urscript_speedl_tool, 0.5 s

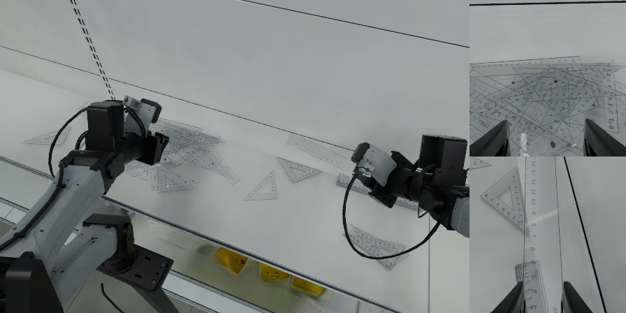R 285 613 393, -40 64 66, 50 -45 74, 27. L -188 609 487, 28 60 75, 93 2 -36, 52. Camera 725, 0 82 58, 100 0 0

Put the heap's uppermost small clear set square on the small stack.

speedl(in_tool([-0.081, 0.025, -0.061, -0.09, 0.03, -0.22]), a=5) # right
rq_move(194) # right
speedl(in_tool([0.015, 0.018, 0.040, 0.21, 0.00, -0.16]), a=5) # left
rq_move(121) # left
